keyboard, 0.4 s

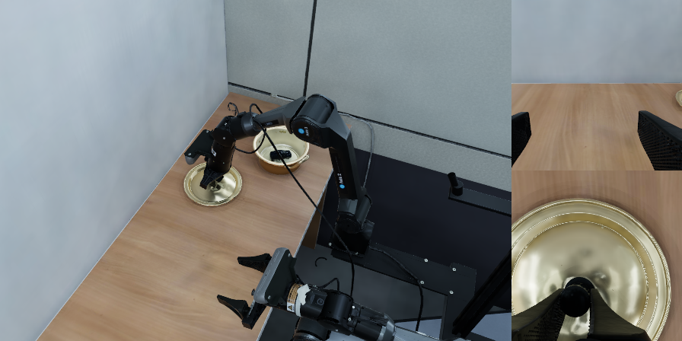R -114 980 852, -23 97 12, 45 0 89, 22. L -41 850 462, -89 22 41, 42 -2 91, 91. Camera 1007, 0 74 67, 100 -1 0

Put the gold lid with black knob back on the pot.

R> d1 r74 s1 x22
